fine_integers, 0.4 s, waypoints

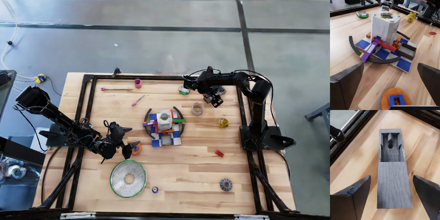R 244 -261 47, 31 -45 -84, -84 -55 -1, 60. L -24 154 99, 43 -78 -45, -82 -55 16, 79. Camera -314 6 1024, 42 0 -91, 1 -100 1
24362,-26102,4675,24460,-13273,7399,5999,-2390,15450,9874,20330,-9619,11286,7900

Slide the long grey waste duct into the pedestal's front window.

24750,-26868,3418,24470,-13232,7452,5966,-2399,15468,9859,20329,-9635,11296,7952
